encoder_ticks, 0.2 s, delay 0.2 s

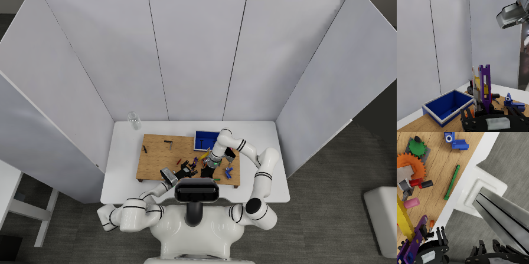R joints 64 88 -117 -83 -80 -99 310, 210 -43 292, -39 27 -88, -85 -46 23, 21. L joints -2 -98 146 86 155 -22 -176, 327 12 224, 64 -74 -19, -76 -65 -2, 10. Camera -162 13 1510, 48 -2 -87, -1 -100 2
2781,3052,719,1108,1136,924,5580,21,2020,932,3709,3030,3809,1799,43,10

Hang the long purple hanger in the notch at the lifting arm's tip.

2782,3052,719,1108,1136,924,5580,21,2015,926,3716,3007,3811,1781,40,0
